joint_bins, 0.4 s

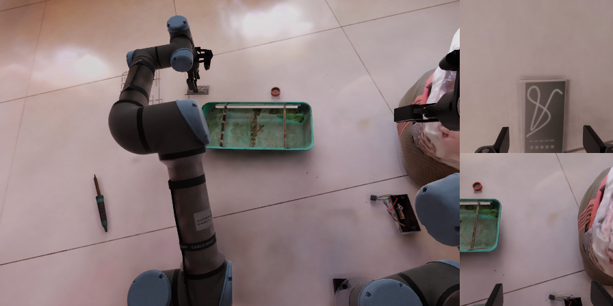R joints -72 -53 -112 -78 83 17, 369 -338 429, 47 1 -88, -2 -100 -2, 88. L joints -80 -146 -52 -73 90 100, 836 286 39, 0 0 -100, -100 1 0, 75. Camera 10 3 962, 46 11 -88, 4 -99 -11

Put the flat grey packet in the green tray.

128 128 128 128 128 128 255 128 125 126 133 128 128 216
